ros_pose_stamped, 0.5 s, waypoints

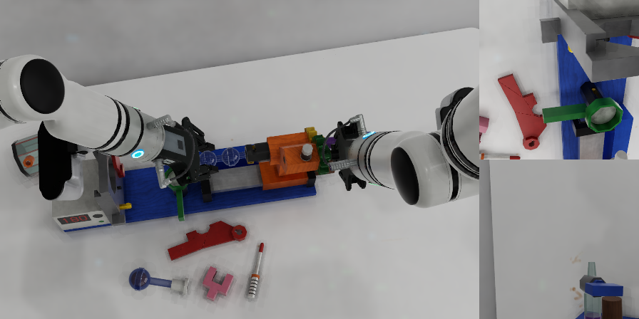R 433 -136 123, 49 0 -87, -87 -1 -49, 14. L 458 49 114, 17 -50 -85, 98 1 20, 26. Camera 110 55 785, 45 -7 -89, -15 -99 0
right_pose: {position: {x: 0.4330, y: -0.1359, z: 0.1226}, orientation: {x: -0.687, y: 0.680, z: -0.182, w: 0.179}}
right_gripper: {position: 0.0144}
left_pose: {position: {x: 0.4579, y: 0.0492, z: 0.1141}, orientation: {x: 0.695, y: 0.665, z: -0.114, w: 0.250}}
left_gripper: {position: 0.0259}

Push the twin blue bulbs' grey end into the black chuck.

right_pose: {position: {x: 0.4363, y: -0.1353, z: 0.1278}, orientation: {x: -0.688, y: 0.680, z: -0.180, w: 0.177}}
right_gripper: {position: 0.0092}
left_pose: {position: {x: 0.4581, y: 0.0497, z: 0.1141}, orientation: {x: 0.695, y: 0.665, z: -0.113, w: 0.250}}
left_gripper: {position: 0.0000}
